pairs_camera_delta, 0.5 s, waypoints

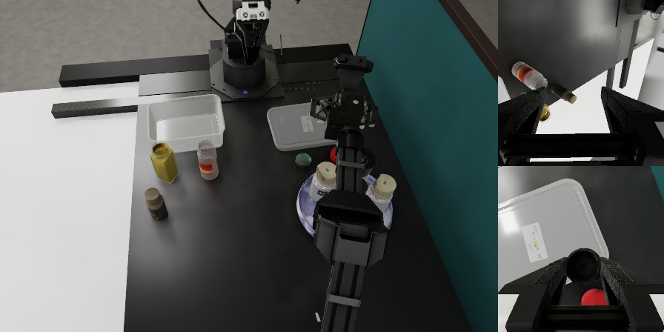R 226 -122 994, 11 2 99, 98 15 -11, 34. L 6 -221 807, 5 99 16, 7 15 -99, 58. Camera 815, 0 -59 -81

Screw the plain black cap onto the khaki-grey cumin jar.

R: position x=-35 y=-31 z=-102 rotation rx=+7.2 ry=-0.3 rz=-6.9 grip=-34 | L: grip=+1
